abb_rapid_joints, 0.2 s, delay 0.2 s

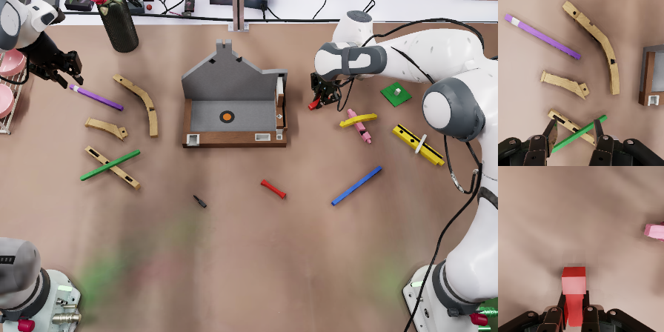R joints 14 43 7 -94 8 135 74, 617 -256 19, -11 16 -98, -86 -50 1, 18. L joints 0 -4 -3 -126 -17 122 6, 517 458 261, 0 -25 -97, 2 -97 25, 44. Camera -188 0 1147, 45 -2 -89, -1 -100 1
T_ROB_R: MoveAbsJ [14.4,43.5,6.8,-94.2,8.2,135.1,73.7], vmax, fine, tool0;
T_ROB_R: g_MoveTo 18.3;
T_ROB_L: MoveAbsJ [0.4,-3.8,-3.1,-126.2,-16.9,122.2,5.6], vmax, fine, tool0;
T_ROB_L: g_MoveTo 44.0;

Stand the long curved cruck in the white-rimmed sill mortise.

T_ROB_R: MoveAbsJ [14.3,43.0,6.8,-94.6,8.2,134.7,73.5], vmax, fine, tool0;
T_ROB_R: g_MoveTo 3.2;
T_ROB_L: g_MoveTo 44.4;
